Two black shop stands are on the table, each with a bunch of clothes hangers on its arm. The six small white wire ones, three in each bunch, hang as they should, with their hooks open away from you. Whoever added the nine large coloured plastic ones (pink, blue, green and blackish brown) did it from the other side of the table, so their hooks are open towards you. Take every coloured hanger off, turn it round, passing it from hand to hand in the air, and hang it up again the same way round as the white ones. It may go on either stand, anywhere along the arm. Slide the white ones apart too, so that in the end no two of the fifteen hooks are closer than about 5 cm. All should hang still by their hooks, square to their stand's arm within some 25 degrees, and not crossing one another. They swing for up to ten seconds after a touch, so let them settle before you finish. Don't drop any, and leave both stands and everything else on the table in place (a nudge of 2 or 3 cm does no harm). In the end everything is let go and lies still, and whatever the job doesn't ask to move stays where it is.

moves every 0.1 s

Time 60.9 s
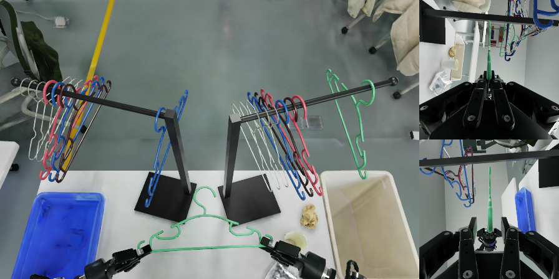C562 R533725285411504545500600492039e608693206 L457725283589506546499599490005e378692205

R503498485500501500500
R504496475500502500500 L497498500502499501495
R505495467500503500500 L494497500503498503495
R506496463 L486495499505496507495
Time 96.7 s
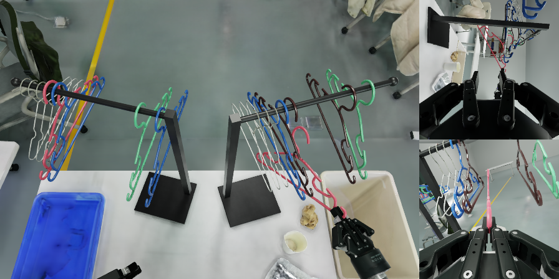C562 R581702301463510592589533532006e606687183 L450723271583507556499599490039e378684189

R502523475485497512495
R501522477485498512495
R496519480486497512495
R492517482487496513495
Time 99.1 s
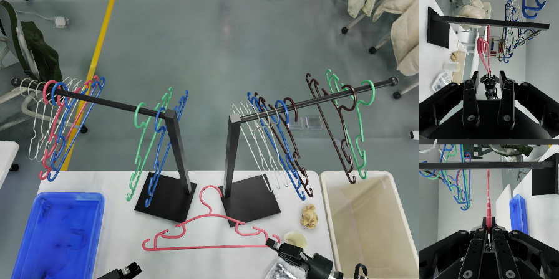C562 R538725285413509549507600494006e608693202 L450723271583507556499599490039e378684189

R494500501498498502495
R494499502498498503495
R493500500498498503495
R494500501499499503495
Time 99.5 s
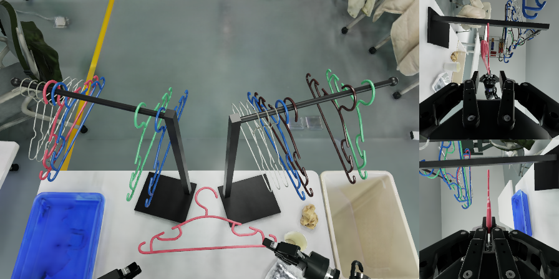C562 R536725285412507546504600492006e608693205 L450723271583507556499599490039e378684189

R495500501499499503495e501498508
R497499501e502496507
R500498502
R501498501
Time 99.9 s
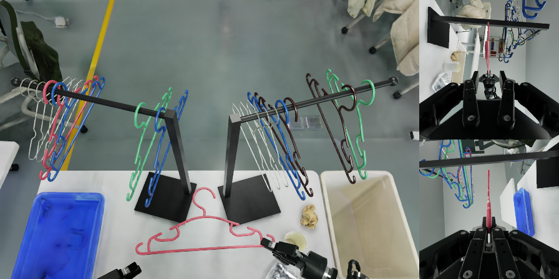C562 R535725285411506546501600491006e608693207 L450723271583507556499599490039e379685190

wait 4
L504501508500502499500
L507503515500504499500
L508500520501505499484
L507499518501504499484
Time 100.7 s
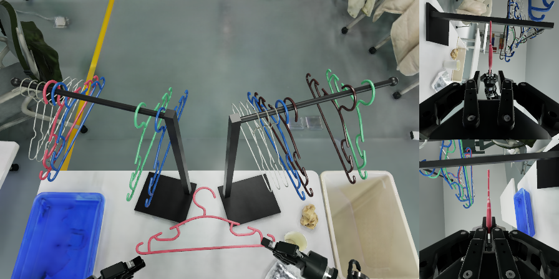C562 R535725286411505546501600491006e608693207 L453725275586507551499599489030e379689194

L506499514502503499489
L505499511e498503517
L504500509501502500500e496499516
L502498509501502500500
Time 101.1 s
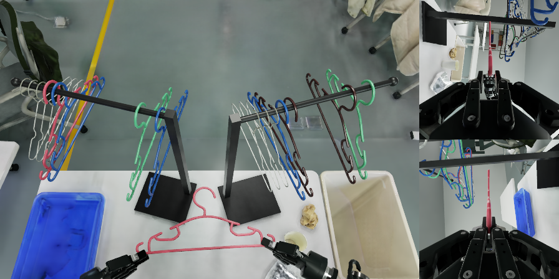C562 R535725286411505546501600491006e608693207 L455725279587506549499599490024e378691200

L502499507
L503500506500502500500
L503500506e498500512
L502499506e498498512
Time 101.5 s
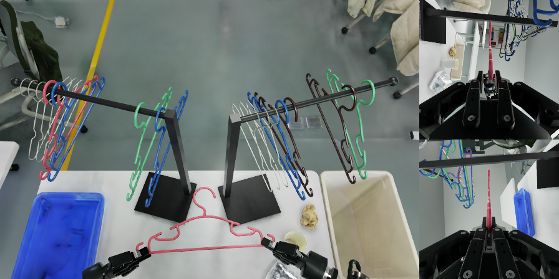C562 R535725286411505546501600491006e608693207 L456725281588506547500599489024e378692203

L500498505501501500476
L500499503501501500476
L500499501500500500487
L500499500500500500495
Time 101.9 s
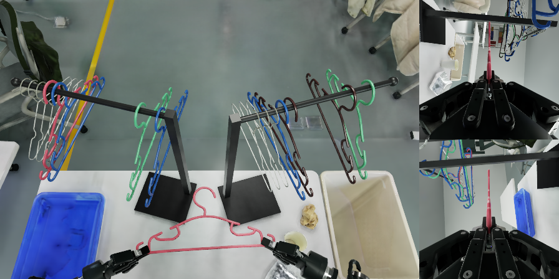C562 R535725286411505546501600491006e608693207 L456725282588505546499599490005e378692204

L500500500500500500495
L500500500500500500495
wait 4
R500501500500500500535
R500501500500500500535
R500501500500500500527
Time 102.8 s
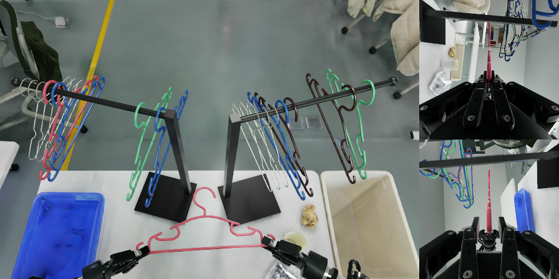C562 R535725286411505546501600491035e608693207 L456725282588505546499599490005e378692204

R500500500500500500508
hold
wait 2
R501499493
R502498486500501500500
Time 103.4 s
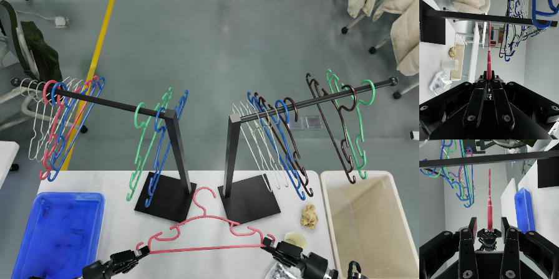C562 R535725284411505546501600491039e609691205 L456725282588505546499599490005e378691204

R504497477500502500500 L497498500502499502495
R505496470500503500500 L493497500503498503495
R506496466 L486496500505496507495
R505497466499502499500 L481495499507494510495
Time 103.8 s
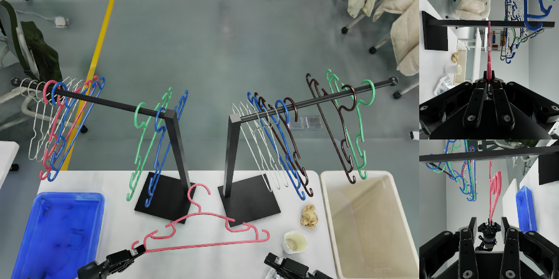C562 R537722273413504549500600492039e611684198 L452723283586508551493600496005e377687202

R505498473499503499500 L476493498508493513495
R503498477 L473493497509492514495
R502499487e497499484 L473494496509492515495
R501501495e496505488 L473495495508492515495
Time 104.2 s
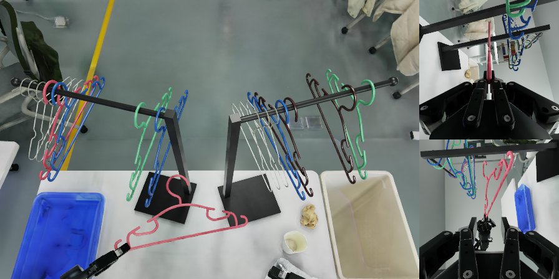C562 R538721266414505551501600492039e611679192 L441718284576515563474596509005e374674197

L474495495508492515495e500470485
L475496495508492515495e503475482
L474499493507491514495
L475499494507492514495
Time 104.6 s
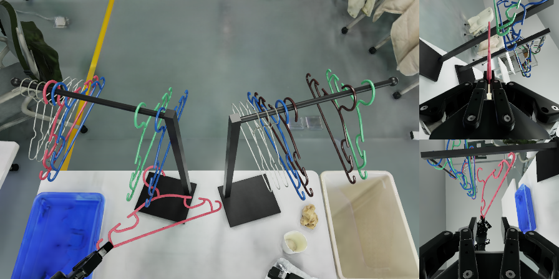C562 R538722266414505551500600491039e611680191 L430714284564519574453586519005e375663191

Re496507493 L477498494507493514495e509492475
Re496508492 L477496495508492514495e512502467
L476495497509490513495
L477493498510491514495
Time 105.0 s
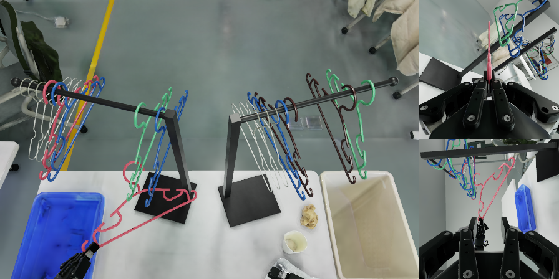C562 R538722266414505551500600491039e610681189 L423711284553520582436573523005e378662183

L480492500510492514495
L481492502511492513495e511509480
L487490506512493513495e508514485
Re497506495 L490487510514493513495
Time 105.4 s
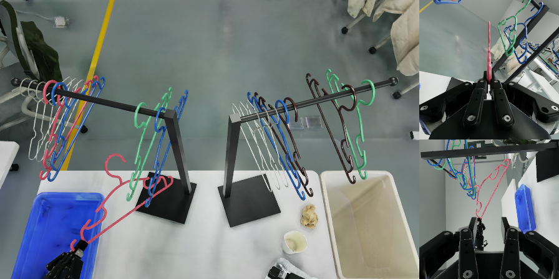C562 R538722266414505551501600491039e610682189 L415707285539515591419552526005e382665176

Re497506495 L497487513514494512495
L501488516515494512495
L506485518516496512495
L508483520517496511495
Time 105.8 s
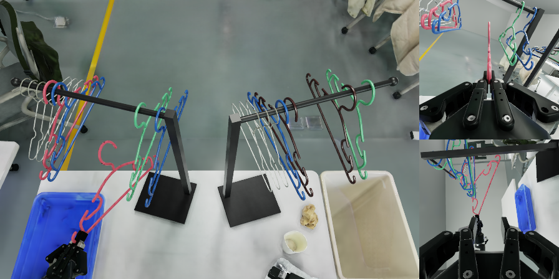C562 R538722266414505551500600491039e609683188 L416704291530503595409531528005e381673178

L510482520517496511495
L510479521518496510495
L509478520519496509495
L509477519520496508495
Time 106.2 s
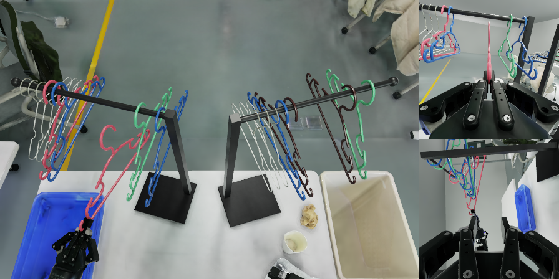C562 R538722266414505551500600491039e609683188 L420697298526485595404510528005e382687183

L508476516519497504495
L506475514518498501495
L506479518515498500495
L507483523512499499495
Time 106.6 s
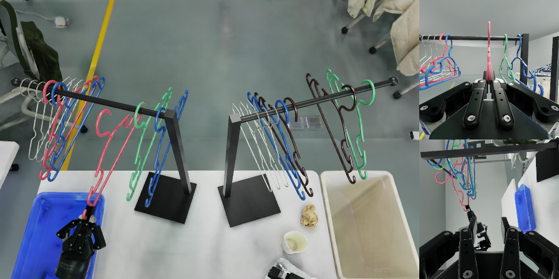C562 R538722266414505551500600491039e609683188 L423690305524465591404502526005e386700190

L509490526509500499495
L510496528506501500495
L509504526505501500495
L508509523504500500495
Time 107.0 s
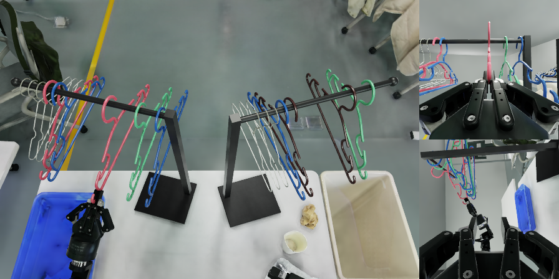C562 R538722266414505551501600491039e609683188 L426690315525458588404500527005e390709201

L504506513
L503506509502501499495
L503510509
L503512509502500500495
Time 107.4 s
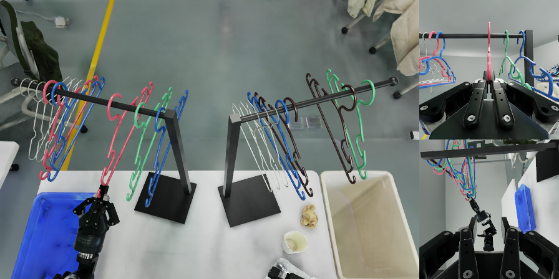C562 R538722266414505551501600491039e609683188 L428694319525456586404500528005e393713206

L503506506
L502506504
L502506503502500500495
L502507502
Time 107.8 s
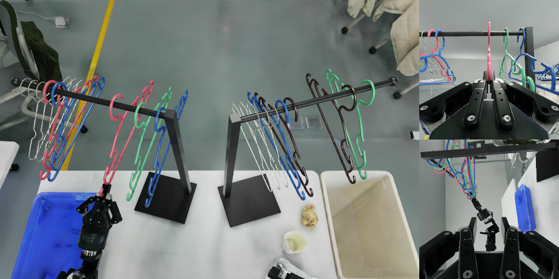C562 R538722266414505551501600491039e609683188 L428697321525455586404499527005e395715208

L502506502
L501505502501500499495
L502505502
L502505502
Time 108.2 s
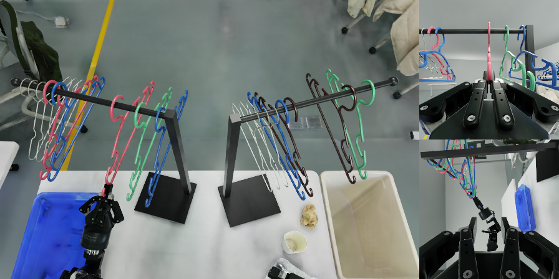C562 R538722266414505551501600491039e609683188 L429699322524454585404500527005e397716209

L501503501
hold
hold
hold
L506504500502500499495
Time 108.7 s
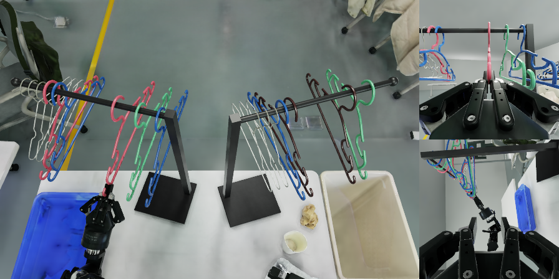C562 R538722266414505551501600491039e609683188 L429700322524453585404500527005e398717209

L510507501503499498495
L508508501
L502506501
L500503500500500500517
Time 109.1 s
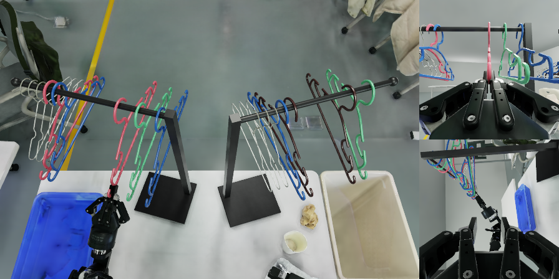C562 R538722266414505551501600491039e609683188 L431703322523451584404501526006e401719211

L501501500500500500517
L500500500500500500513e504503498
hold
L500502500
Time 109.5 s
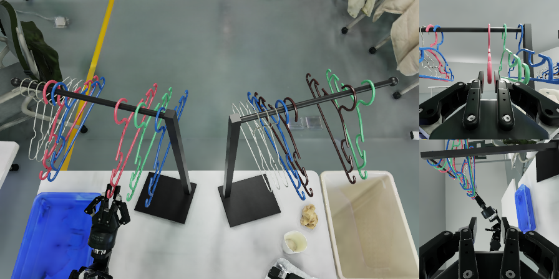C562 R538722266414505551501600491039e609683188 L431702322523450584404501526021e402719210

L500502500
hold
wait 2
L499502496
L498505492
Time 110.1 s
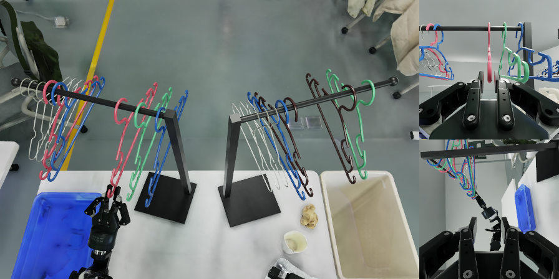C562 R538722266414505551501600491039e609683188 L431703321523451584404501526021e402719209

L495511481
L494516472
L481512482498499500500
L468504496497499500500e493494490
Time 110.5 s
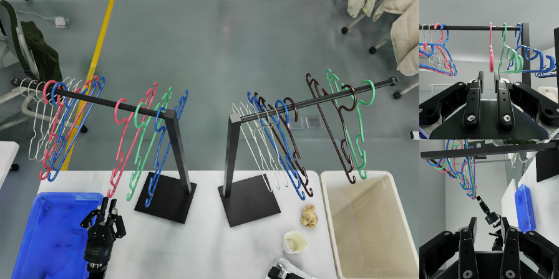C562 R538722266414505551501600491039e609683188 L426707314522452585403501526021e400718203

L466498503498499501500e493495496
L468500504497498501500
L466498506497498501500
L463496507498498501500
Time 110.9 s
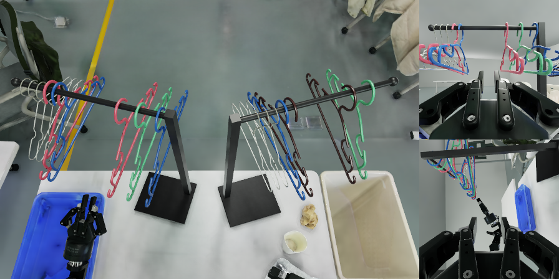C562 R538722266414505551501600491039e609683188 L412707316520455587403502524021e396715203

L478497505
L478496506499499501500e498499503
L472496507498499501500e497498504
L469495507
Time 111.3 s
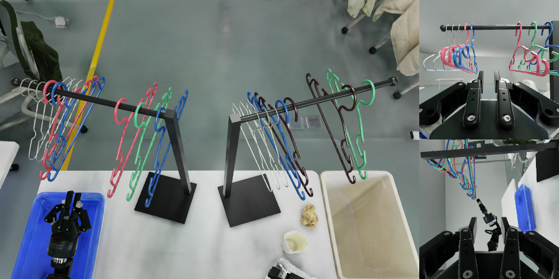C562 R538722266414505551501600491039e609683188 L401705318519457588403501522021e394713204

L478496506499499500500
L482496505
L484497504500499500500
L486497504
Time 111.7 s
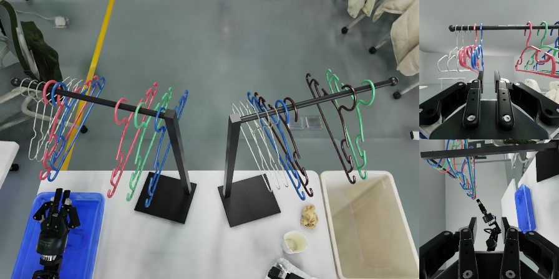C562 R538722266414505551501600491039e609683188 L394704320518458589402502521021e392711206

L489497504500499501500
L491497503
L492497502
L493498502
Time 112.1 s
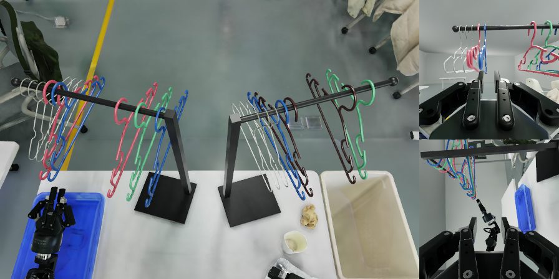C562 R538722266414505551501600491039e609683188 L391704321518458589402501520021e391711207

L493498502
L493498502500499500500e494494503
L494498502e493493502
L495497501
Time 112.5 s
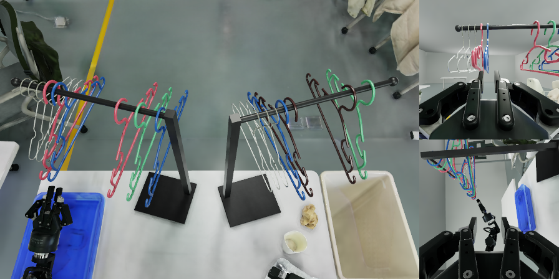C562 R538722266414505551501600491039e609683188 L389704321518459589402501520021e389709208

L498497501
hold
hold
L500496504
L500494508500501500500
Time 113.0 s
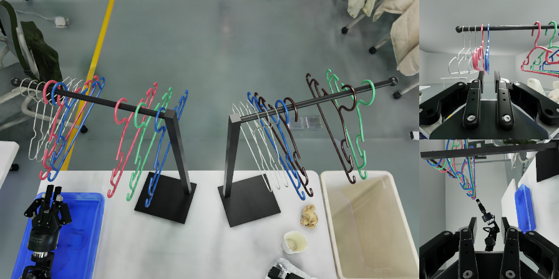C562 R538722266414505551501600491039e609683188 L388703322518459589402501520021e389709209

L501492513
L502491515
L503492514
L502495510
